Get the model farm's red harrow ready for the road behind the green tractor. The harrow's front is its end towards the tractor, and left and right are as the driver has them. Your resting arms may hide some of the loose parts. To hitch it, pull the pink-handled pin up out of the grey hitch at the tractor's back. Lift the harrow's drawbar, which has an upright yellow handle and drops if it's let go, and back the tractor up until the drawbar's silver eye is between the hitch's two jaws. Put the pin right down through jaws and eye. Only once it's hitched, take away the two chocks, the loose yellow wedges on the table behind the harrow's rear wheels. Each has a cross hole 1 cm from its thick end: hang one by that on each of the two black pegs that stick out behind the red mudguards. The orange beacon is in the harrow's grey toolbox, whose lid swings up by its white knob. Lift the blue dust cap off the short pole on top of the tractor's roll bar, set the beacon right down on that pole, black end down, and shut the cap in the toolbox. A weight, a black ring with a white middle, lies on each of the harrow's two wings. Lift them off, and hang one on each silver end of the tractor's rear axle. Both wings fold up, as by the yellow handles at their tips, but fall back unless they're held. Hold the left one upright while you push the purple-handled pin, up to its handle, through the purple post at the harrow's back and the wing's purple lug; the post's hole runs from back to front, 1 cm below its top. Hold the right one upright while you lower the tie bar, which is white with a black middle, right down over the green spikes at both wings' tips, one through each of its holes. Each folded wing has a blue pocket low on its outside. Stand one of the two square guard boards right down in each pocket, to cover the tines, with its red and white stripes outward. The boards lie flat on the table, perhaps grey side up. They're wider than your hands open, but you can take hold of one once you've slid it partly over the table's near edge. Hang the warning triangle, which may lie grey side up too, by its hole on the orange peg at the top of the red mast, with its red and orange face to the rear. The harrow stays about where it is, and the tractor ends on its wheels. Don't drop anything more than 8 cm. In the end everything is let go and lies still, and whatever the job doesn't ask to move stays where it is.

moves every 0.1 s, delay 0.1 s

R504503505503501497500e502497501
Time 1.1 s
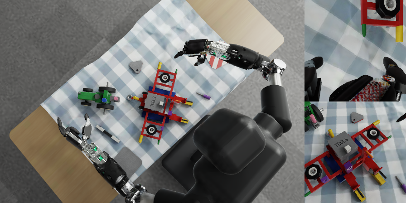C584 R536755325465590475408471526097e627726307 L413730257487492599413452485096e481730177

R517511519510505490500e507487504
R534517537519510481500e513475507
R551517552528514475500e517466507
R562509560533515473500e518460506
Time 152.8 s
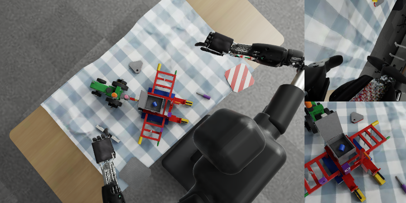C584 R551740338431568524431428508041e645700305 L450739240503585552492448585043e477698148

L514492529491510489500
L514492529491510489500
L515492529491510489500
L515492529491510488500
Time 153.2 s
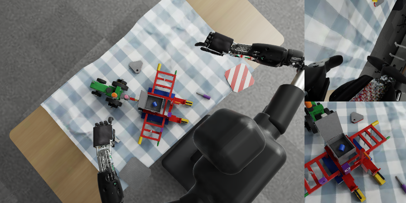C584 R551740338431568524431428508041e645700305 L455737250525590536497464593043e473703160

L515493530491510488500
L515493530491510488496
L516493529491510488500
L516493529491510489500e495492543
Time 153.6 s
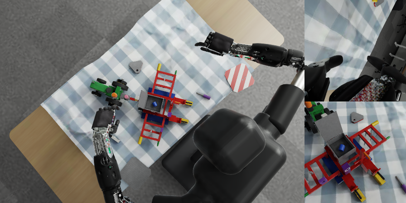C584 R551740338431568524431428508041e645700305 L461735261545588517504478598043e469706175

L516493529490510489500e496487544
L508494518494506494500
L508495516496505495500
L509497516494506493500
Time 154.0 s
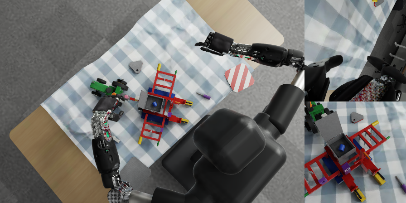C584 R551740338431568524431428508042e645700305 L466733269558582502513489599043e468703189

L511495519494507493500e501477530
L505496511496504497500
L504496509497503499500
L506498509497503497500
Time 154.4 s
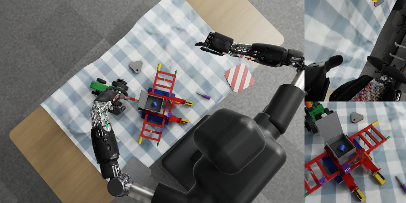C584 R551740338431568524431428508042e645700305 L469732274564576492519495598043e469698198

L506497510497503497500
L504498507497503497500
L504498507498503498500
L504498507498502499500
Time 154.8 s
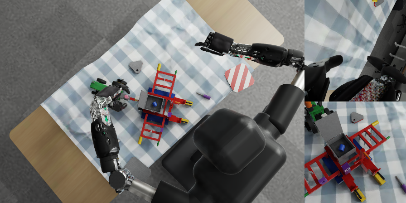C584 R551740338431568524431428508042e645700305 L470732277568572487522497598043e470694204

L504499507498502498500
L503499506498503498500
L503499504
L502498502
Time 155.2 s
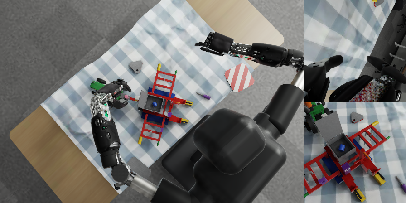C584 R551740338431568524431428508042e645700305 L471732279570570483525499597043e471691209

hold
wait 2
L507505500499500500495
L512510499499500500495
L511512497500500501495
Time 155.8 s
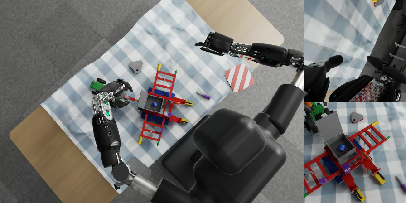C584 R551740338431568524431428508042e645700305 L474732280569570482525500597040e471690209

L508510497500500501495e499493498
L505506498499500500495e500490501
L504501498499500501495
L505501498
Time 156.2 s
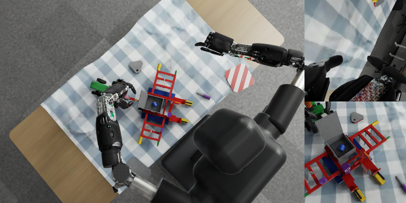C584 R551740338431568524431428508042e645700305 L477736279569570482525500597032e471689208

L505501498
L505502498
L505502498e500491501
L505502498e501490501
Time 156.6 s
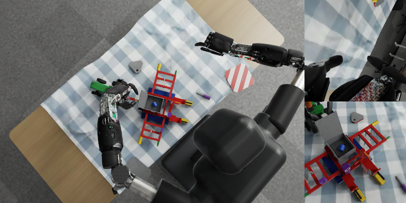C584 R551740338431568524431428508042e645700305 L479736278569570482524500597030e471688207

L503499499
L502500500500500500495
L500500500500500500495
L500500500500500500495
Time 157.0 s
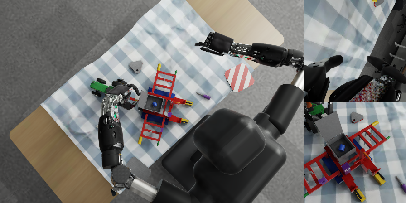C584 R551740338431568524431428508042e645700305 L481737278569570482525500597026e471686208

L500500500500500500495
L500500500500500500495
L500500500500500500495
L500500500500500500495
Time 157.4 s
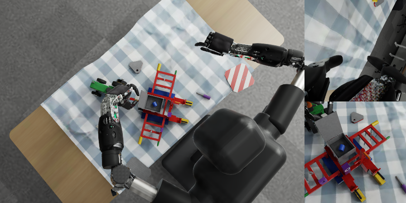C584 R551740338431568524431428508042e645700305 L481737278569570482525500597018e471686208

L500500500500500500495
L500500500500500500495
L500500500500500500495
L500500500500500500495
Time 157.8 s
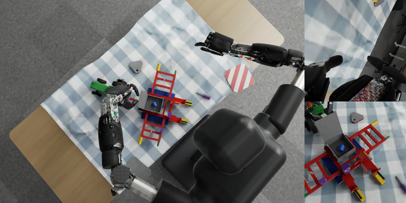C584 R551740338431568524431428508042e645700305 L481737278569570482525500597016e471686208

L500500500500500500509
hold
hold
hold
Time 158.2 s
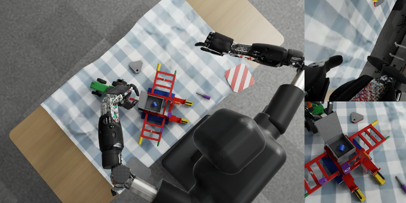C584 R551740338431568524431428508042e645700305 L481737278569570482525500597016e471685207

L504498499502500505500
L509495497503500510500
L514494496504501514500
L517494495504501516500
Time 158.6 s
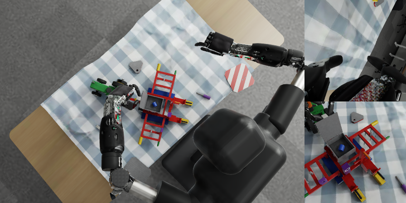C584 R551740338431568524431428508042e645700305 L483736278561577485524500597016e470682205

L518495495504501516500
L519496495504501515500
L519498495504501515500
L518499495504501516500
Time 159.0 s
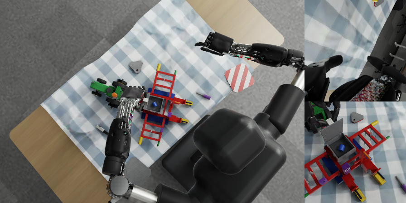C584 R551740338431568524431428508042e645700305 L490735276541591490524500597016e470675202

L518502495504501516500
L519503495504502516500
L519505495504502515500
L519507495504502515500
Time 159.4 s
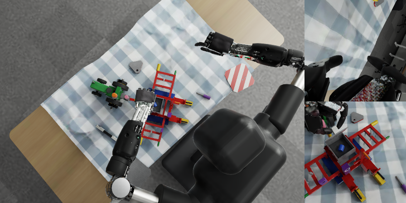C584 R551740338431568524431428508042e645700305 L496736274517598496524500597016e471671202

L518510496503501511500
L518511496502502507500
L516513496501502505500
L515514496500501504500
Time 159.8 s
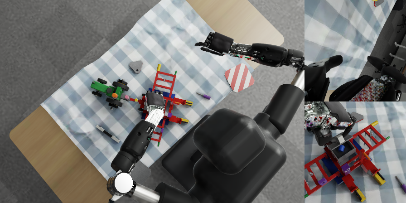C584 R551740338431568524431428508042e645700305 L501740273502600500524499597016e473670206

L511509497
L509509498500502501500
L509511498500502502500
L509512498
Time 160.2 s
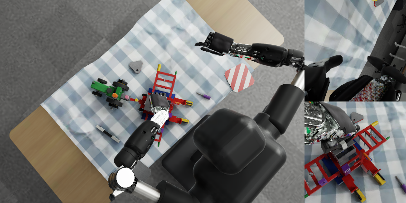C584 R551740338431568524431428508042e645700305 L504743272497600501524500597016e474671209

L507507498
L505506499501501500500
L505507499501501501500
L506507498
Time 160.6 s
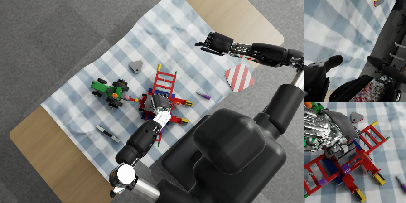C584 R551740338431568524431428508042e645700305 L506746272495600501524500597016e474673211

L505507499500501501500
L505507499
L505507499
L505504499
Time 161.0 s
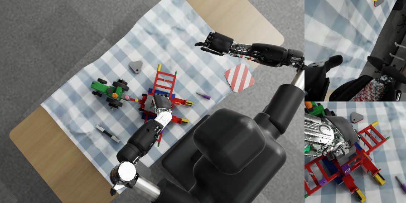C584 R551740338431568524431428508042e645700305 L506749271493600502524500597016e474674212

L504502499
L504501499
L504501499
L504501499
L504501499
L504501499
L504501499
L504501499
L504501499
L504501499
L504501499
L504501499
L504501499500501500520
L504501499500501500520
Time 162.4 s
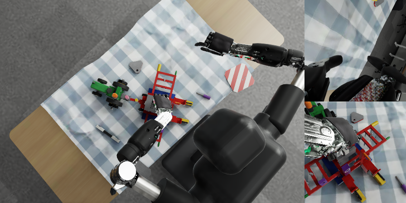C584 R551740338431568524431428508042e645700305 L506749271493600502524500597017e474674212

L503501499500501500510
L500500500500500500505
hold
hold
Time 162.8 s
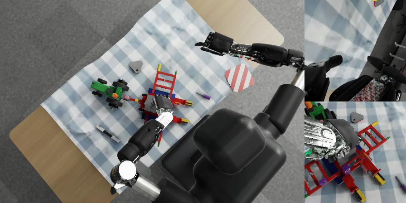C584 R551740338431568524431428508042e645700305 L507749271494600502525500597025e475674213

R498501494502499499500 L500498500
R497502488503497499500 L500495500
R497502485503496500500 L500492500
R497502486503497500500 L500492501
R496502485503497499500 L500492501
